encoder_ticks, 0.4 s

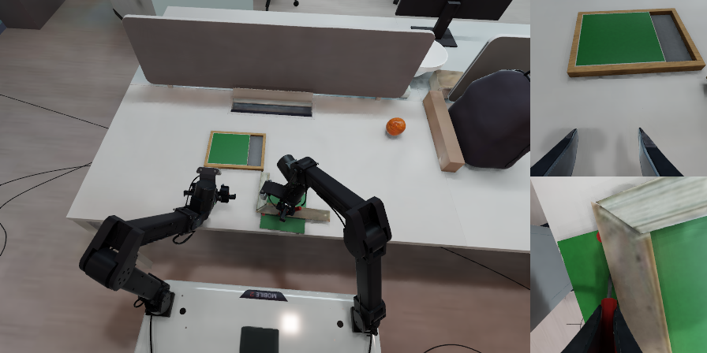R joints 34 118 94 -64 -14 -38, 310 -50 49, -14 23 -96, 94 -29 -20, 14. L joints -23 87 35 18 -18 -12, 385 196 70, 83 -2 -56, -3 -100 0, 54. Camera -101 -7 934, 53 3 -85, 7 -100 1
2431,3387,3116,1315,1887,1612,14,1783,3035,2441,2257,1843,1917,54

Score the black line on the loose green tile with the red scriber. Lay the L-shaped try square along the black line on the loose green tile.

2402,3367,3089,1293,1911,1596,0,1783,3035,2441,2257,1843,1917,54
